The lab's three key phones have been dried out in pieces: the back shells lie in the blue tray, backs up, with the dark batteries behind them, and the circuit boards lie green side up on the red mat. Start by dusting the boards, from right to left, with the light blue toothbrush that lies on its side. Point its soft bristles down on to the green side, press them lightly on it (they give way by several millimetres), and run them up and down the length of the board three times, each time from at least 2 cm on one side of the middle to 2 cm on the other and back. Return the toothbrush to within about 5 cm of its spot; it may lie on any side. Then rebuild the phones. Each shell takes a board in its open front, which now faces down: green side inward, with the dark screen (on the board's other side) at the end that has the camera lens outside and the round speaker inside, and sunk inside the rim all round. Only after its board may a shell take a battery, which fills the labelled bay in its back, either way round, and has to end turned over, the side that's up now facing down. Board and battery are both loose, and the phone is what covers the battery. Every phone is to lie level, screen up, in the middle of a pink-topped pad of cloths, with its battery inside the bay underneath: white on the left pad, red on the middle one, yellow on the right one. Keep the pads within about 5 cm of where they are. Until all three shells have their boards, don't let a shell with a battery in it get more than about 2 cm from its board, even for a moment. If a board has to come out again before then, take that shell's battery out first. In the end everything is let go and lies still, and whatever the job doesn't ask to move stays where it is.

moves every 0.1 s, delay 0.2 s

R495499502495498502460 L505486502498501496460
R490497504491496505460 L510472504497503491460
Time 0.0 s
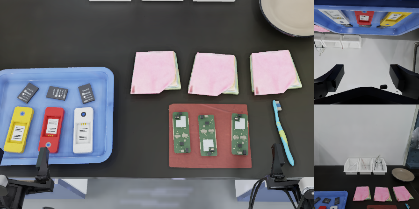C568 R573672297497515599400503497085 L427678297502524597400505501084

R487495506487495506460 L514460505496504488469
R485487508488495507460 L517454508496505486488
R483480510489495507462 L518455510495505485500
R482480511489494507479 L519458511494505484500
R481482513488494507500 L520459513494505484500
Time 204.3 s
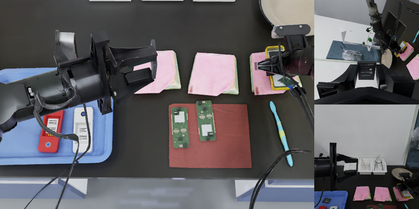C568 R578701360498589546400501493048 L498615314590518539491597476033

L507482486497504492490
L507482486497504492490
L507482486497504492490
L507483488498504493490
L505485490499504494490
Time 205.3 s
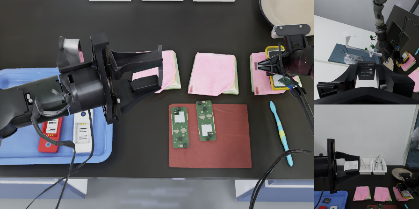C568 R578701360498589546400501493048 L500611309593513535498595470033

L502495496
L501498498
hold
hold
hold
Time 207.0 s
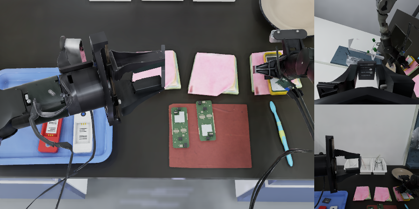C568 R579707359498591541400500495048 L501608307594510533501595469033

R499502502
R499502503
R499502502
R499502501
hold
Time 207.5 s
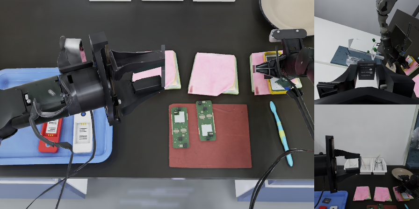C568 R579707360498591542400500495048 L501608307594510533501595469033

hold
R499500500499500500516
R499500500499500500516
R499500500499500500514
hold
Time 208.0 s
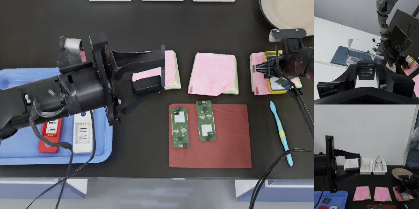C568 R579708360498591542400500495055 L501608307594510533501595469033

hold
hold
hold
R499477499505500501500
R498455500510501501500
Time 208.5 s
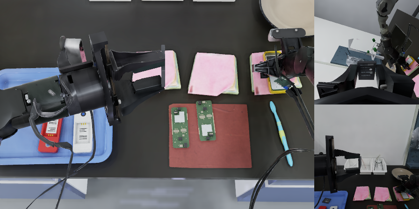C568 R579708361498591541400500494062 L501608307594510533501595469033

R489440497513504506500
R479436495513507512500
R469446491510509518500
R464455488507510522500
R462462487505510524500
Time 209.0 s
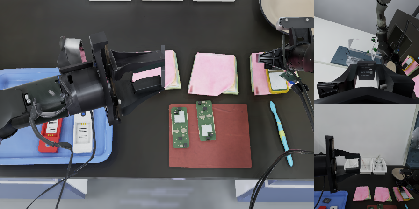C568 R576690360495585553400495498062 L501608307594510533501595469033

R461465487503509525500
R461466487502508525500
R460467486501507525500
R460467485501507526500
R460466484500506526500
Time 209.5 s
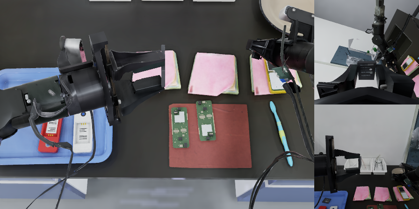C568 R561674356477577559407465509062 L501608307594510533501595469033

R461465483500505527500
R461464482499504527500
R461463480498503527500
R461463479497502527500
R462462477497501528500
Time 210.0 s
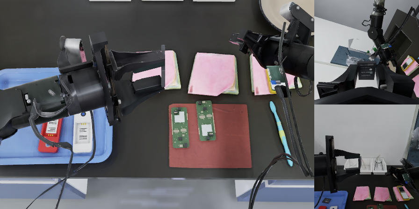C568 R546660349458566562423438515062 L501608307594510533501595469033

R463462476496501528500
R464461474495499528500
R465460473495498528500
R466459471494497528500
R467459470494496528500
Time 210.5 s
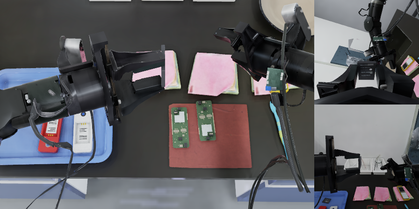C568 R532644340440551562447417517062 L501608307594510533501595469033

R469458468493495528500
R471458467493494528500
R473458465492492528500
R475457464492491528500
R477457462492490528500
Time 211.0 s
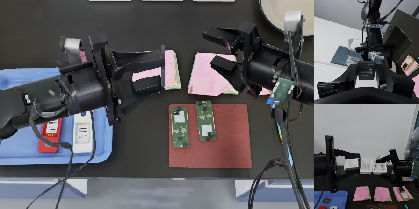C568 R521626327424531557475405518062 L501608307594510533501595469033

R479457462491489528500
R484471475492491520500
R489485488494494513500
R493496499495496508500
R495499502496497506500
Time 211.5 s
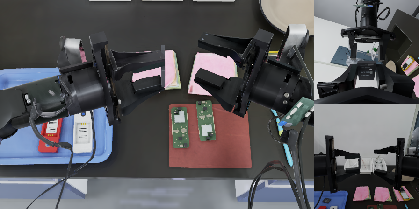C568 R515611313413511548500402522062 L501608307594510533501595469033

R495499503496498506500
R495500503496498505500
R496500503496498505500
R496501503497498503500
R497502503498499502500
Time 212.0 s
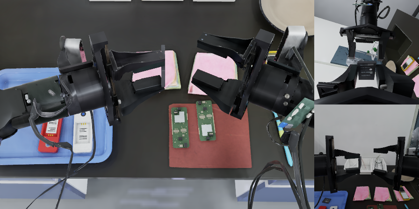C568 R514609313412508547503403523062 L501608307594510533501595469033

R499502502
hold
hold
hold
hold
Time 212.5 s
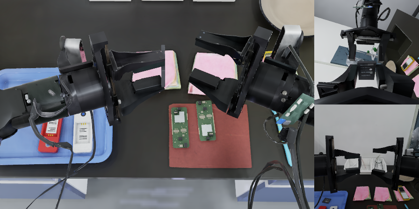C568 R513610313412507546505403525062 L501608307594510533501595470033

R491499499499497500500
R484499498499494499500
R480498498499493499500
R487496498500495500500
R489496498500496500500
R490495497501497500500
R490494497501497500500
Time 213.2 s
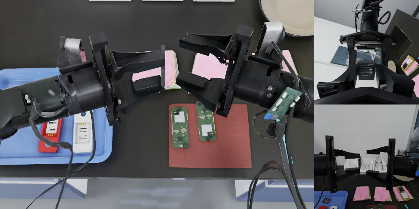C568 R507611313409509540503404528062 L501608307594510533501595470033

R491494497501497500500
R492493498501497500500
R492494498501497500500
R493494498
R496494497
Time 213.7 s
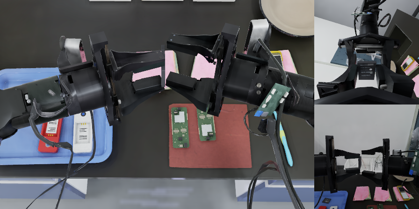C568 R503612313407510535501404529062 L501608307594510533501595470033

R498493497
R500493498
R501493499
R502494499
R501494499
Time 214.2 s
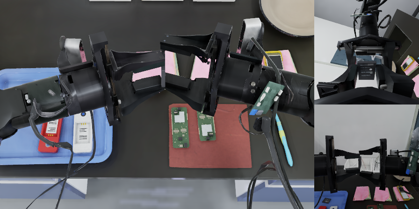C568 R501612313406510533500405530062 L501608307594510533501595470033

R501495499
R501496499
R501497499
R501498499
R501498499
R501498499
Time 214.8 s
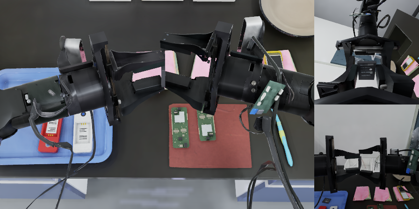C568 R501611313406510533500404529062 L501608307594510533501595470033

R501498499
R501498499
hold
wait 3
R500500500500499500460
R500500500500499500460
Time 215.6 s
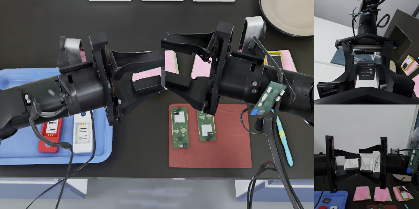C568 R501610312406509534501404529062 L501608307594510533501595470033

R500501500500499500460
R500501500500499500468
R500501500500500500468
R500501501500500500468
hold
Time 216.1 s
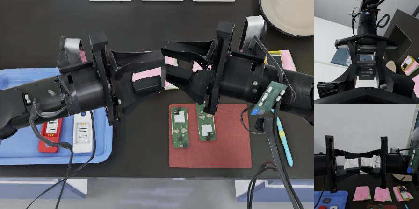C568 R501610312406509534501404528033 L501608307594510533501595470033

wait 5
L500500500500500500533
L500500500500500500533
L500500500500500500528
L500500500500500500509
hold
hold
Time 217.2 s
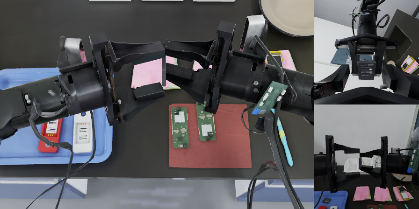C568 R502610313406509534500404527033 L501608307594510533500595470064

hold
L486505503502495501500
L471509506503490503500
L465512508504488504500
R510508504500504497490 L468523512504488509500
R521516510501508493490 L473534515504489513500
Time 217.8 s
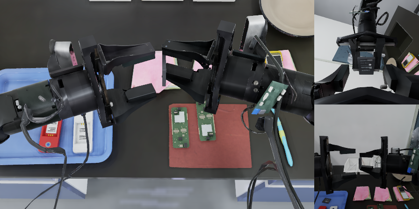C568 R502610313406509534501404528033 L496608307592510538501596472065

R525517511502509492490 L479535516503491513500
R521523514503508488490 L479538518503491515500
R515529517503506484490 L478540518504491517500
R510529516502505484490 L480537517504492516500
R510533521502504482490 L478538516504492517500
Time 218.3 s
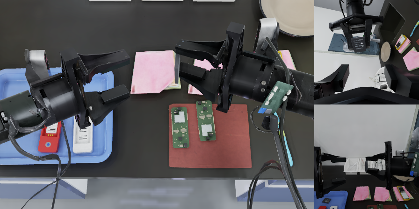C568 R508616317410517541494404528033 L487618311585520549490597477065

R510535526502505481490 L477540517504492518500
R510529524503504483490 L478535515504493516500
R511529526504504482490 L477537515504494517500
R512529527505504481490 L474539515504494519500
R512524525506504484490 L477534514504495517500
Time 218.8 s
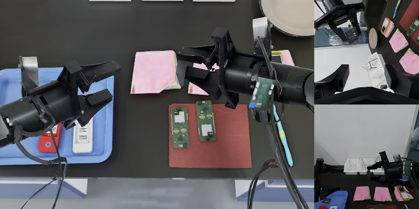C568 R510631323417538542473408530033 L480632315576534556472594481065

R513525526506503483490 L475536513504495519500
R515526527507503481490 L472537512504495520500
R514520525508503483490 L474533511504495518500
R516522526508503481490 L472534510504496519500
R517522528509502480490 L469536510504497521500
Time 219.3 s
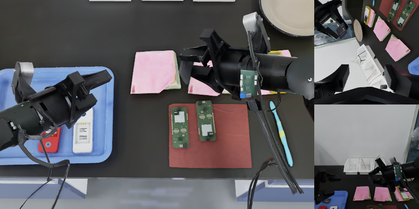C568 R514645330428556541453417529033 L472644317565547560453587483065

R516516525509502483490 L473530510504497519500
R518517527510502482490 L470532509504498520500
R520518530511501480490 L467534508504498522500
R518511527511501483490 L472528507504498519500
R520512529511500481490 L469529506504499521500
